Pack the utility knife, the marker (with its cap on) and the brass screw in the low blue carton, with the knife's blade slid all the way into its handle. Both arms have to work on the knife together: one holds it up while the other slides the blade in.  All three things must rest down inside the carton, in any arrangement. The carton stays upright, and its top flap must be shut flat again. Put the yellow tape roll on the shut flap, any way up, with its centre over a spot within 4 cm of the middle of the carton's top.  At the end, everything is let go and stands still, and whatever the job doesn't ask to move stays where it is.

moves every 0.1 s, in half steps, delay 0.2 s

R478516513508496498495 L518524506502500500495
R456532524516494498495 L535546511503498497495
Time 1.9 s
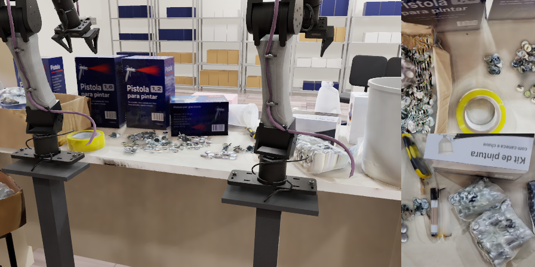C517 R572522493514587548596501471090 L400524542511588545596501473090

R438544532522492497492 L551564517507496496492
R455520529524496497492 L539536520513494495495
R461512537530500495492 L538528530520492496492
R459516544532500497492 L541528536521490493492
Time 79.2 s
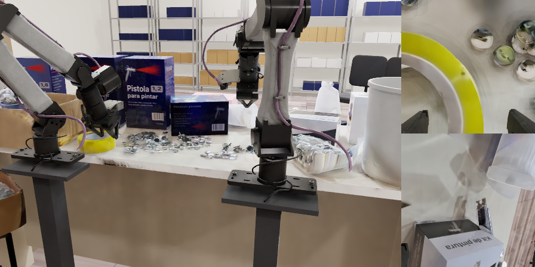C517 R540560528508578562510437577089 L425590518516587546594500466050

R535456509520506496500 L496532501
R517464523518502496500 L495534503
R512468526518500496500 L494532499498498500460
R512468526517500494500 L493526497498498500460
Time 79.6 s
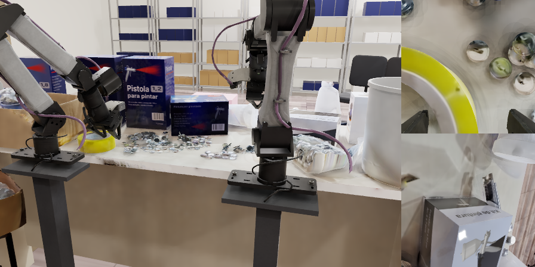C517 R546558523511577563513436576089 L425592519517587547594500466050

R512466526517502494500 L495516497498500500470
R510468526518502496500 L493516495498500500478
R510470524516502496500 L493516495498500500478
R509474521514502497500 L493516495498498500478
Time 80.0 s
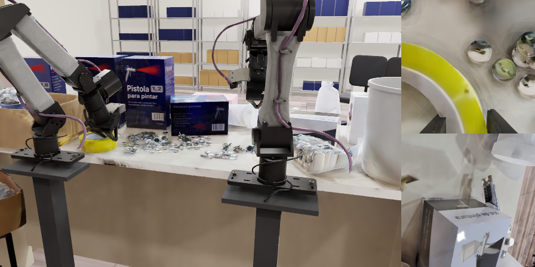C517 R546557524510576564512435575089 L425593519517587546594500466023

R507480513510502498500 L493516495
R506484509506502499500 L492516494
R505490503 L492486494
R502494502 L492456494
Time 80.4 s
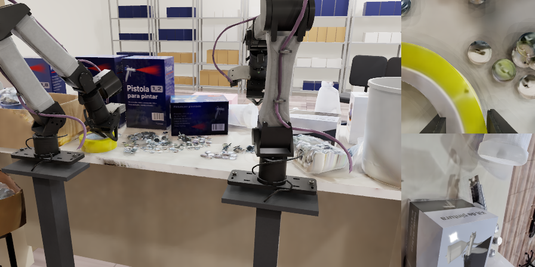C517 R547555527511573568512431572089 L425593519517587547594500466023

R500494502 L499428496
R500494502 L510404508
R500496500 L510420508
L511430504
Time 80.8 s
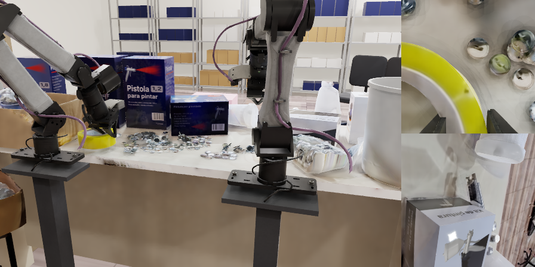C517 R547554527512572568512431571089 L426585519518587546594499465023

L514432499497498507490
L521420503499498506490
L521426510501496504490
L512438510501494506490
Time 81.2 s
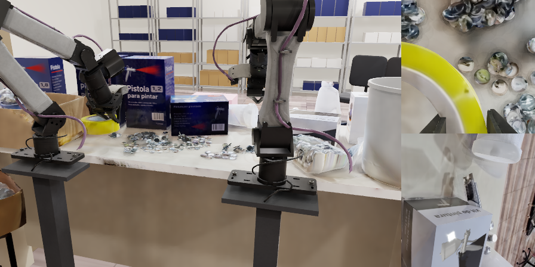C517 R547554527512572568512431571089 L430575520519587545593498464023

L505450505502494508490
L505452505502494508490
L506452507503496505490
L504458509505494505490
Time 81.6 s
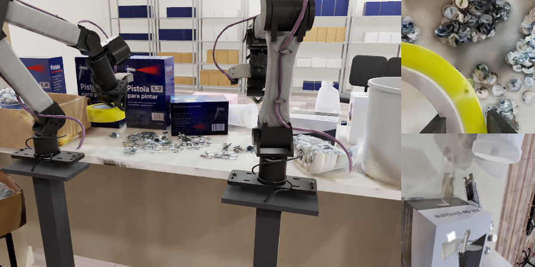C517 R547554527512572568512431571089 L434567521519588544593498464023

L502464508505496505490
L501468506505496505490
L501466506505496503490
L502466508505496503490
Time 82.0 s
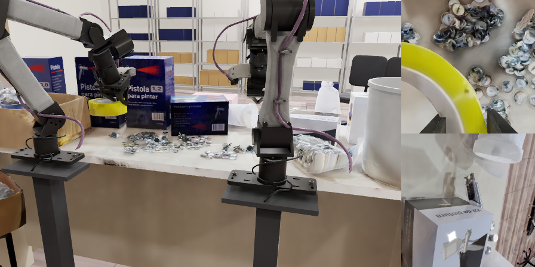C517 R547554527512572568512431571089 L435563522518588543594498465023

L504466509507496503490
L502470508507496503490
L499476506507496503490
L497478507507496503490
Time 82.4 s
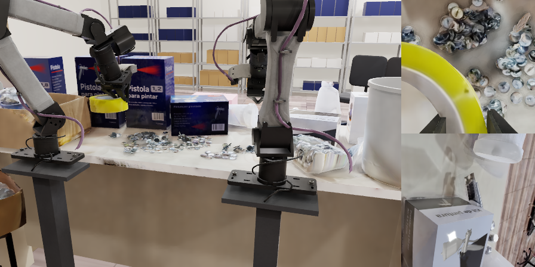C517 R547554527512572568512431571089 L436561522518588543594498465023

L497480507507496503490
L497480507507496503490
L497480507507496503490
L497482507507498503490
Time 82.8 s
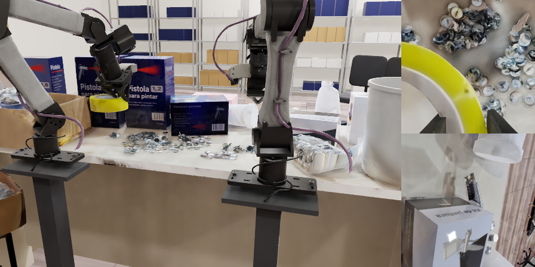C517 R547554527512572568512431571089 L436560522517588544594499465023

L497490505
L497496503
hold
hold
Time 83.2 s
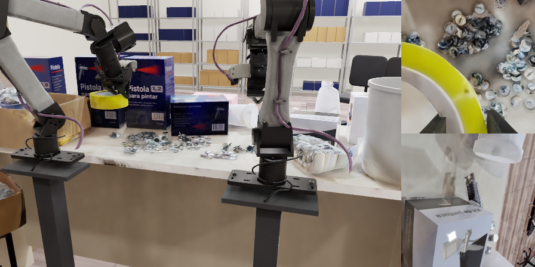C517 R547554527512572568512431571089 L436558523516587546594501466023

hold
hold
L531494509500506498490
L558488520500514498490
L582484527500520498490
